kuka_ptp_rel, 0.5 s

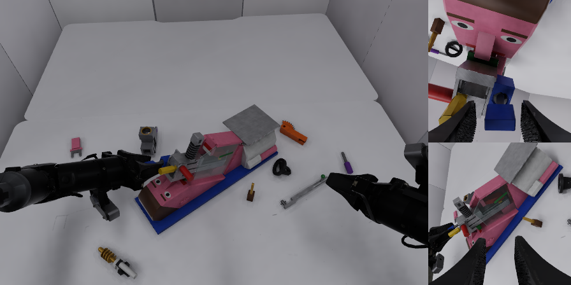R joints 9 46 -28 44 22 2, 249 -192 266, 75 46 -47, -3 -70 -72, 24. L joints 0 104 -52 87 -50 116, 398 147 146, 46 -75 -48, 75 61 -25, 37. Camera 7 37 688, 63 -5 -77, -8 -100 0

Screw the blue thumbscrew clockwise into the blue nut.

R: GRIP(24.6)
L: PTP_REL {A1 0.25, A2 0.25, A3 -0.23, A4 0.02, A5 -0.55, A6 -21.80}
L: GRIP(37.8)
